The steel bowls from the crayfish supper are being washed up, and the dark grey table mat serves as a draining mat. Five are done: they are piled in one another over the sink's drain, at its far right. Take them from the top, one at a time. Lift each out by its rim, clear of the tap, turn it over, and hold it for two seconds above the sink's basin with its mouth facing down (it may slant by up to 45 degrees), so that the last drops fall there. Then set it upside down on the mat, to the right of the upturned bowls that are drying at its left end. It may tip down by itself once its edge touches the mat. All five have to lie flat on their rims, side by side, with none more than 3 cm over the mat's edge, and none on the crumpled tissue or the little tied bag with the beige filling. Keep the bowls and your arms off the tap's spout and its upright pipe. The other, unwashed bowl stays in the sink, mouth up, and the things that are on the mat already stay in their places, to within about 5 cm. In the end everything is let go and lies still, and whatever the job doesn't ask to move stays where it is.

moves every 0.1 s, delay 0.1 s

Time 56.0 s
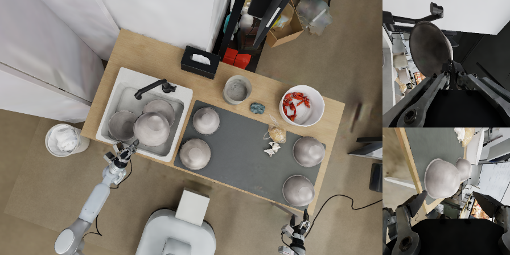C586 R642807166536554576523416549102e603763019 L441765256558444559460417461008e363771137

hold
hold
hold
hold
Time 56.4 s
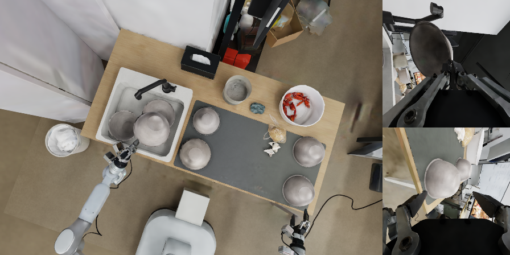C586 R642807166536554576523416549102e603763019 L441765256558444559460417461008e363771137

hold
L508501500499500501492
L516501500498499502492
L532501499497499503492
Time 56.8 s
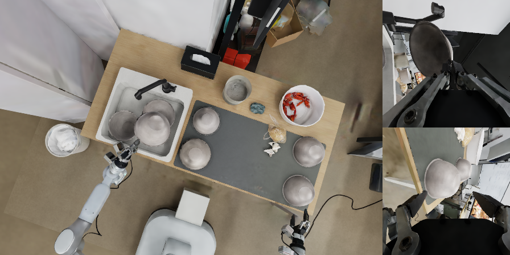C586 R642807166536554576523416549102e603763019 L442765257558446561461416462008e364772137

L544502498496498504492
L559501497495498505492e510519500
L568500496494499506492e515526502
L568498496495498505492
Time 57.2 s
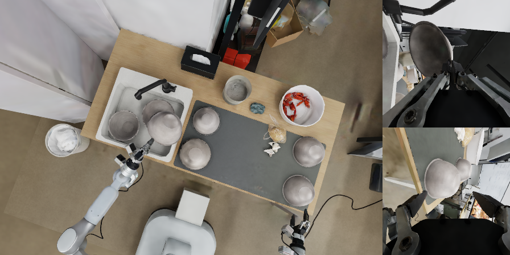C586 R642807166536554576523416549102e603763019 L461768258560456567471410466008e366775138

L567499498495498506492
L570499498495499506492
L570499498495499505492e536529518
L571501499495499504492e542532518
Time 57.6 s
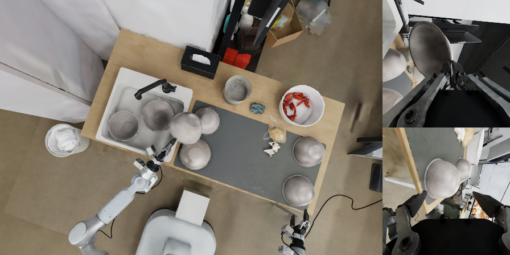C586 R642807166536554576523416549102e603763019 L487770258560468573482405474008e375784143

L568502500495499503492
L567503501496499503492
L568507501496499504492
L568511502495499504492
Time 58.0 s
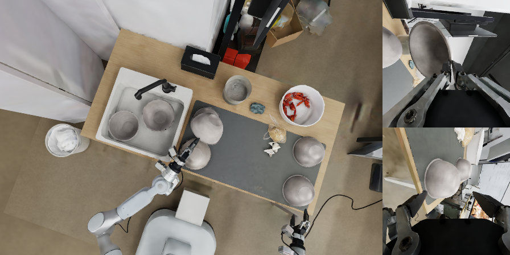C586 R642807166536554576523416549102e603763019 L514772258560477577488403481008e393794151

L568510503496499503492e560518516
L568512503496499502492e564517511
L566515504495499502492
L564516506495498503492
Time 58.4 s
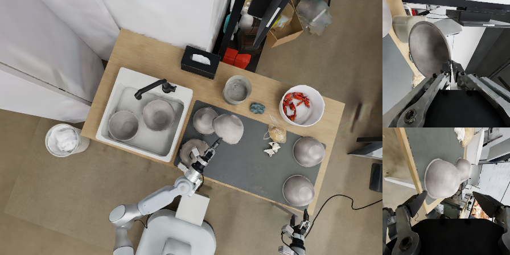C586 R642807166536554576523416549102e603763019 L541778259559485579492401487008e417800157

L565516505495498503493
L563517503496499502492e563498503
L558517504497498502492e560496500
L542518504497498502492
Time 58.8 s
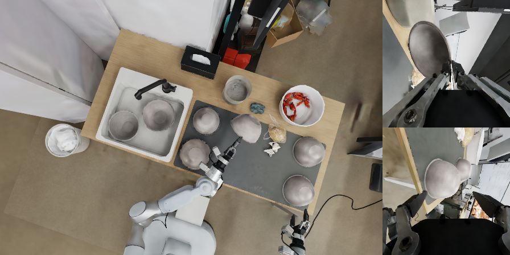C586 R642807166536554576523416549102e603763019 L566784260558492581495400494008e440800160

L530515504
L514515504
L507516501
L502514499
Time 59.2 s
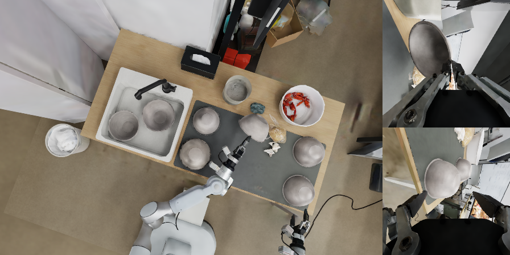C586 R642807166536554576523416549102e603763019 L575790262556494582496400496008e452799159

L503514498e499498502
L503508497e499496504
L502501499
L501497500
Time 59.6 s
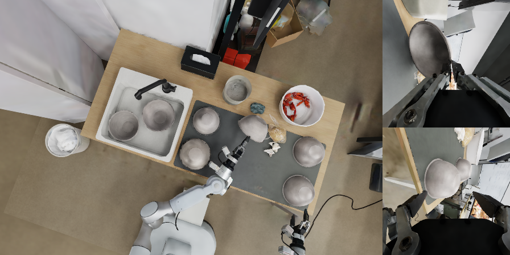C586 R642807166536554576523416549102e603763019 L576795261557495582496400496008e452799159

L502497500
L502498499
L502498499
L502498499
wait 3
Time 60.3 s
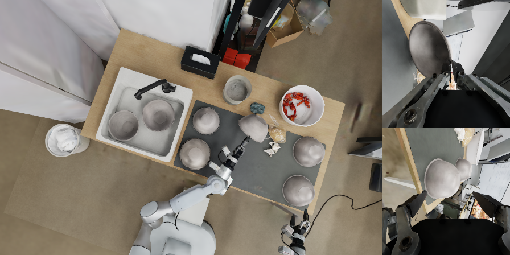C586 R642807166536554576523416549102e603763019 L576794261557494582497400496008e451798160

hold
L499497497497502502540
L496495495496505504540
L492495492494504505540
L490502489491501507540
L494505485489501508540
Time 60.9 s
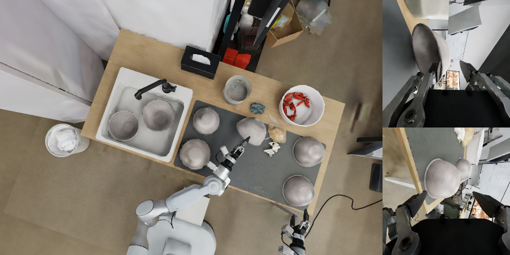C586 R642807166536554576523416549102e603763019 L573795259559505580504400504051e446796163

L494506486490501508540e488488512
L495510492490501508530
L498515495490501508517
L499518499490500508507
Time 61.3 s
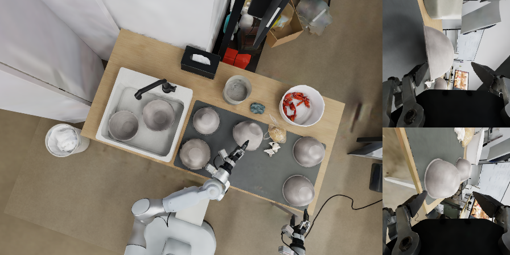C586 R642807166536554576523416549102e603763019 L572799255558525577515403519097e442792167

L499523501489500508500
L499528500489500508500
L499531499489500509500
L500526500489500509500
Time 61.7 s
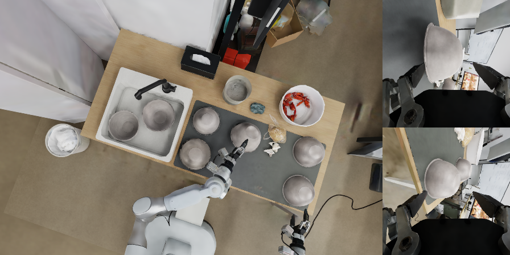C586 R642807166536554576523416549102e603763019 L571809255555543572526410534101e445788170

L501518502490500508500
L496503499495500505500
L492494492
L487488485
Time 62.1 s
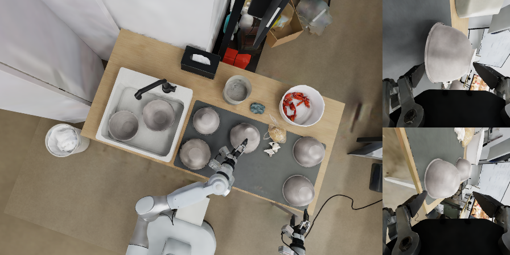C586 R642807166536554576523416549102e603763019 L570814254550555567534416543101e448784172

L485484480
L486485479e483507498
L488487480e486509496
L490492484
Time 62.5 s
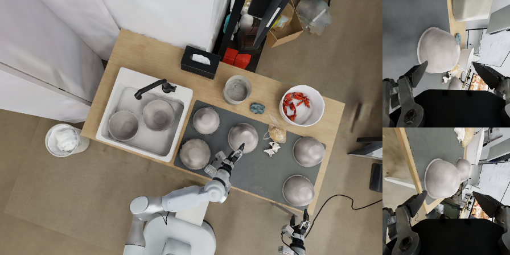C586 R642807166536554576523416549102e603763019 L565807247550555567535416542101e442784173

L491493489
L495497494
L497501497
L497503500
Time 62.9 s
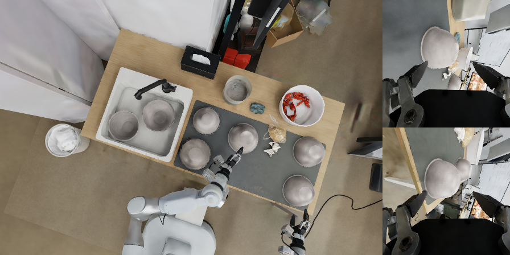C586 R642807166536554576523416549102e603763019 L563804243550554567534416542101e439785172

L498503500
L498503500
L498503500
L498503500
L499502500
hold
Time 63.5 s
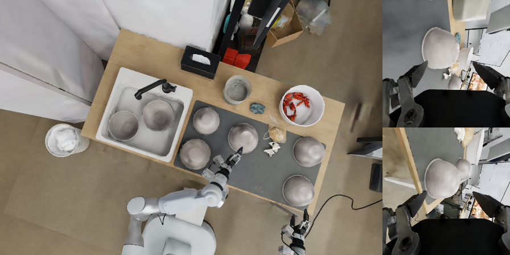C586 R642807166536554576523416549102e603763019 L562805243550555567535416543101e439785172

hold
hold
L494495501502503503460
L488491503504506507460
L478482507509510513460
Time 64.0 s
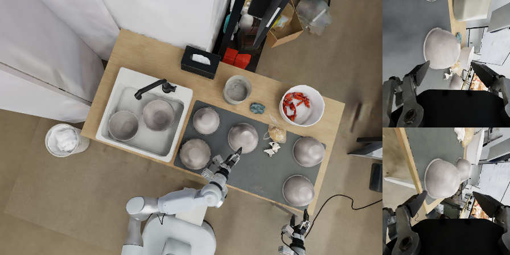C586 R642807166536554576523416549102e603763019 L561805244550556566538417541084e436784173

L472477507513515518460
L461475509517519521460e459474510
L454476510519522523467e452475505
L450482510519524523482
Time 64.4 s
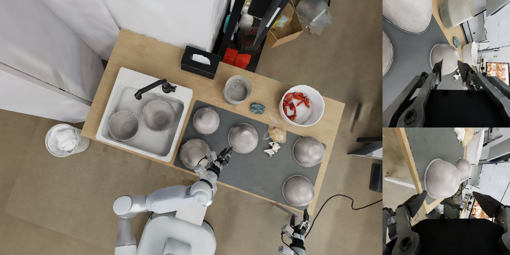C586 R642807166536554576523416549102e603763019 L547798247550557565566426513030e423774177

L449483511520525522493
L447488510521524521500
L446490510521524521500
L446494509521524521500e449478480
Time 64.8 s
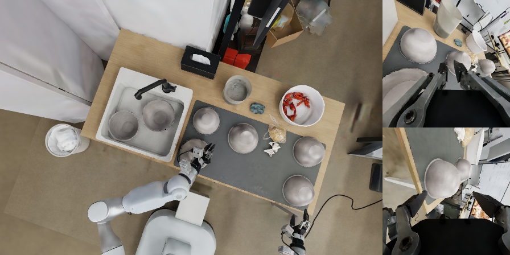C586 R642807166536554576523416549102e603763019 L526792252556555563582453467018e400763175

L445495510521524521500e453478477
L445499509521523522500
L443500510521522522500
L443501509520521523500
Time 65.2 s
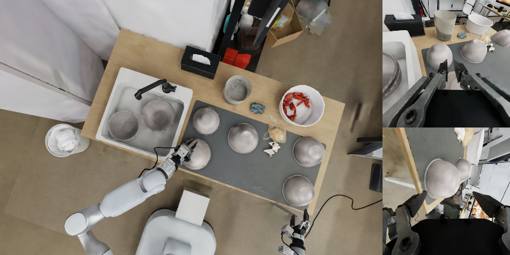C586 R642807166536554576523416549102e603763019 L504790256561553559572495431018e381753166

L441502511520519525500
L443502512518519527500
L444503511516518528500
L443502512514518529500
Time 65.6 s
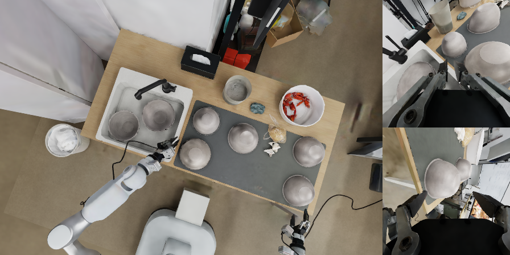C586 R642807166536554576523416549102e603763019 L481791260557559557541539418018e371743158

L443504511512518530500
L444504512511519530500
L445506511509520530500
L451507510507519525500
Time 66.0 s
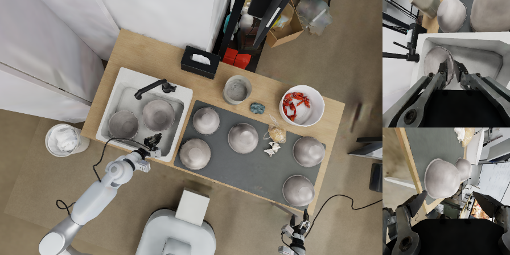C586 R642807166536554576523416549102e603763019 L459793264545572554494562422018e368736155

L457507509506518520500
L467507507504513514500
L476505505503509510500
L488502502502505505500
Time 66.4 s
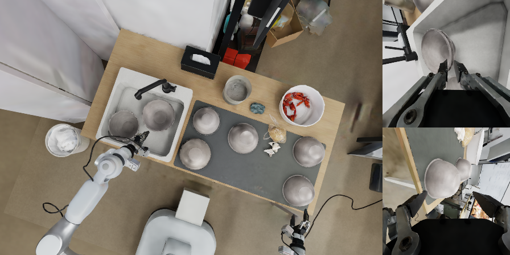C586 R642807166536554576523416549102e603763019 L444796267537578550460562433018e367734154

L495500501
hold
hold
hold
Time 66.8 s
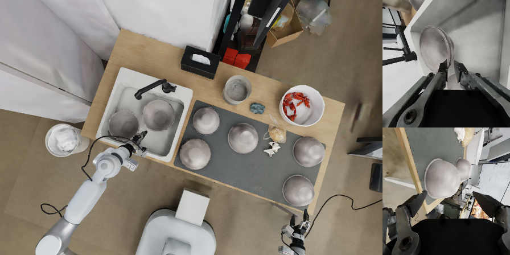C586 R642807166536554576523416549102e603763019 L442797267536579550456562435018e367734154

L502505504
L504511508
L506517509
L505520509
L504517508
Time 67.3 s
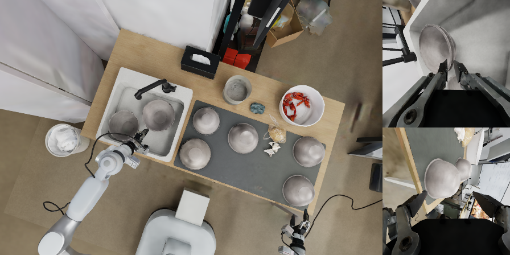C586 R642807166536554576523416549102e603763019 L444800271537578550457562435018e369734156

L504514506
L502508503
L501505500
L500502500
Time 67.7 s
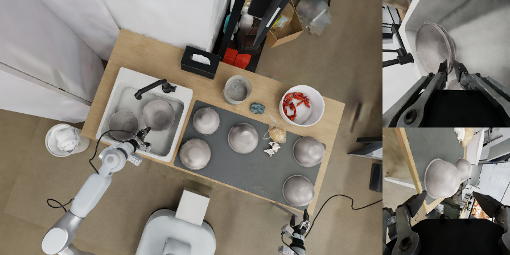C586 R642807166536554576523416549102e603763019 L445804273536578550456562435018e371735159

L500502500
hold
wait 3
L500501500500500500482
L500501500500500500482
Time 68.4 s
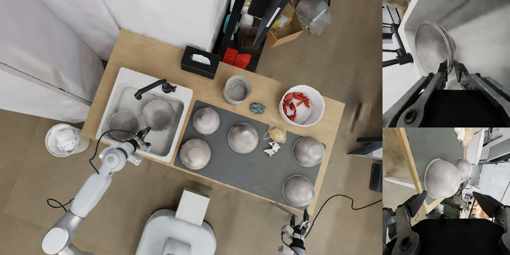C586 R642807166536554576523416549102e603763019 L445804273536579550456562435014e371735159

L500500500500500500490
L500500500500500500494
L500500500500500500494
L500500500500500500494
L500494500
L500487500
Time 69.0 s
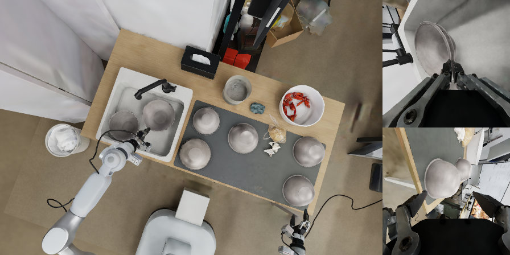C586 R642807166536554576523416549102e603763019 L445804273536579550456562435007e371735159

L500474498499498499494
L502462497499497497494
L507459491498487488494
L510464484496477479494
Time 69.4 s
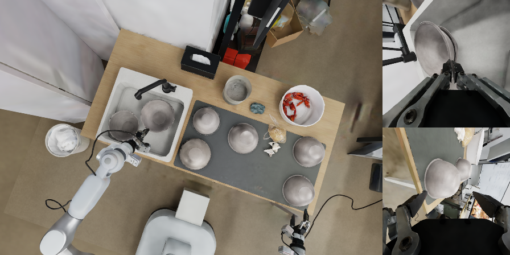C586 R642807166536554576523416549102e603763019 L445796271536579549462561430007e369733157

L513475479496475474494
L515482480498476471494
L513489480498479469494
L511489481498481468494
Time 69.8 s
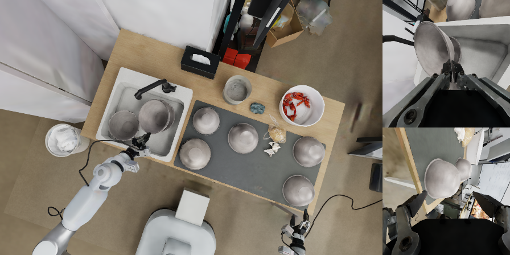C586 R642807166536554576523416549102e603763019 L450786264545565560514562423007e362736147

L509487483497482467494
L509486483496484466494
L507484485496487465494
L505484487495489465494
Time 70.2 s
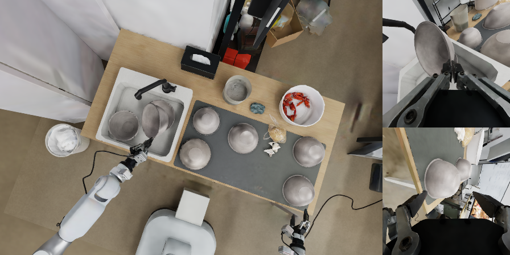C586 R642807166536554576523416549102e603763019 L453781258556543571560538430007e355739136

L502484489494491464494
L501484490493493464494
L496486492491495464494
L495485493491497464494
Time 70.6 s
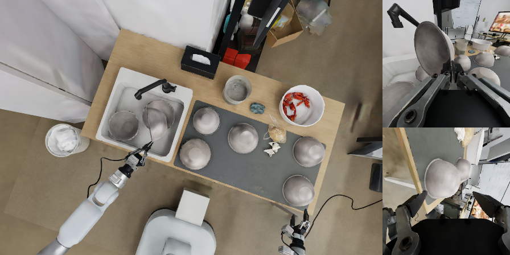C586 R642807166536554576523416549102e603763019 L455773254564517575577493436007e353739129

L491486495491499464494
L488488497490501464494
L485490500490503464494
L485492501490505464494
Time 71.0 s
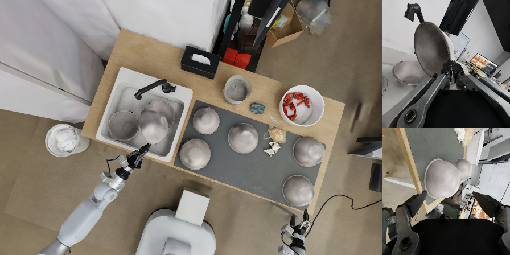C586 R642807166536554576523416549102e603763019 L452766252567492574559445441007e352739129

L485496503490507465494
L484498504490509466494
L483502506490512467494e509526517
L482504508490514467494e512532517
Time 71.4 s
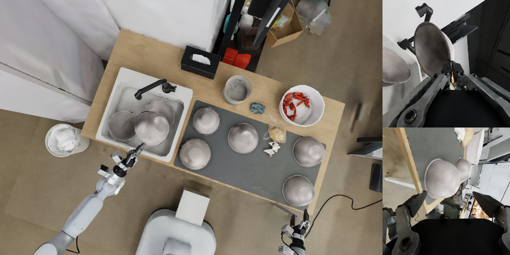C586 R642807166536554576523416549102e603763019 L447763252565468569514417447007e355744135

L480505510492513469494
L483505511494513473494
L488504509495510481494
L490502508497506487494
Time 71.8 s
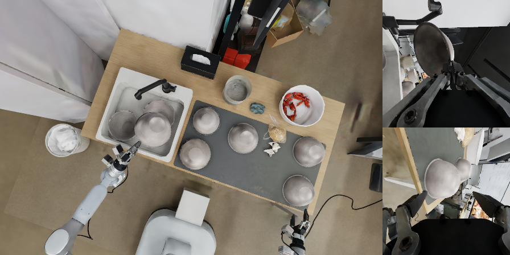C586 R642807166536554576523416549102e603763019 L443765255561449560469414459007e361755142

L493499505499503493494e505514501
L497498503e501510498
L497497501
L498497500
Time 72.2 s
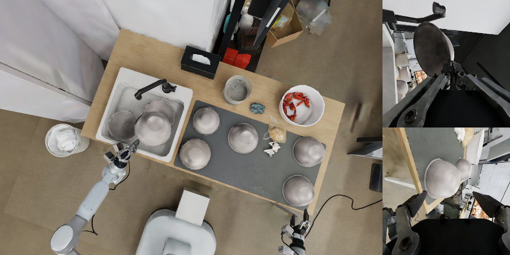C586 R642807166536554576523416549102e603763019 L441766256559445559460416462007e363760144

L499497500
L499497500
L499497500
L499498500
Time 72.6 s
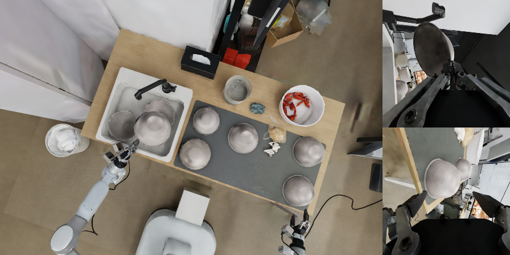C586 R642807166536554576523416549102e603763019 L441766256559445559460417462007e363760144

hold
hold
hold
hold
hold
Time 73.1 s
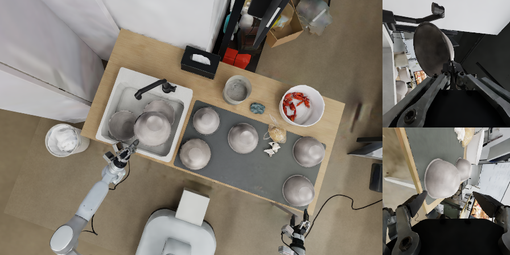C586 R642807166536554576523416549102e603763019 L440765256559445559460417462007e363760144

hold
hold
hold
hold
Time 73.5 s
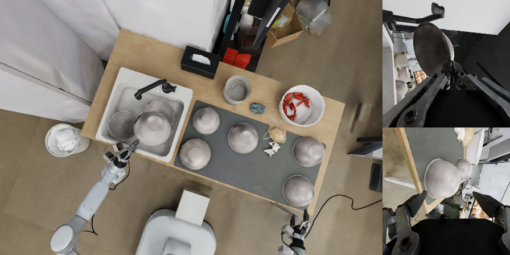C586 R642807166536554576523416549102e603763019 L440765256559445559460417462007e363760144

hold
hold
hold
hold
